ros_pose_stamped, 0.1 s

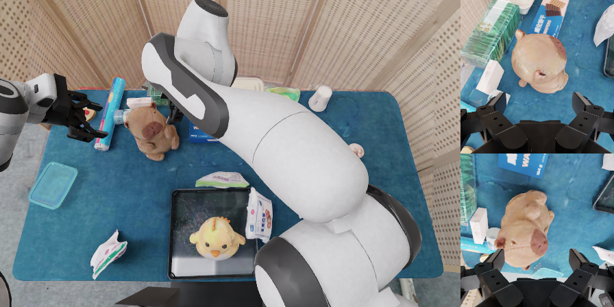R 616 181 233, -19 44 -88, -94 -33 5, 85. L 576 370 215, 21 -52 -83, -92 -39 0, 85. Camera 251 -15 873, 35 1 -94, 5 -100 1
right_pose: {position: {x: 0.6164, y: 0.1809, z: 0.2329}, orientation: {x: -0.786, y: 0.567, z: 0.213, w: 0.124}}
right_gripper: {position: 0.0848}
left_pose: {position: {x: 0.5755, y: 0.3705, z: 0.2153}, orientation: {x: 0.796, y: -0.530, z: 0.243, w: 0.164}}
left_gripper: {position: 0.0849}

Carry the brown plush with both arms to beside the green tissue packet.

right_pose: {position: {x: 0.6496, y: 0.1937, z: 0.2285}, orientation: {x: -0.798, y: 0.533, z: 0.240, w: 0.146}}
right_gripper: {position: 0.0850}
left_pose: {position: {x: 0.5787, y: 0.3605, z: 0.2053}, orientation: {x: 0.803, y: -0.516, z: 0.251, w: 0.161}}
